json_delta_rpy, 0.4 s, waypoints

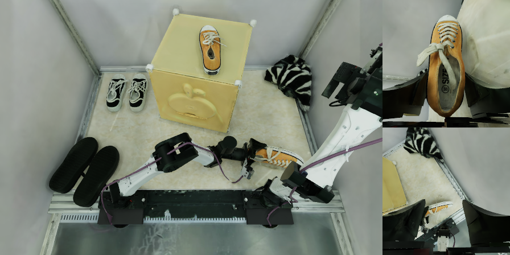R 225 -465 417, 63 -42 -65, -56 -83 0, 85. L 201 -306 56, -12 -99 -9, -34 12 -93, 69. Camera -172 -5 945, 49 2 -87, 0 -100 -2

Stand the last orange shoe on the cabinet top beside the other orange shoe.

{"right": {"position": {"x": -0.1, "y": 0.0, "z": 0.2}, "grip": 1.00}, "left": {"position": {"x": 4.4, "y": 0.6, "z": 17.4}, "rotation": {"roll": -1.8, "pitch": -0.3, "yaw": 0.2}, "grip": 0.33}}
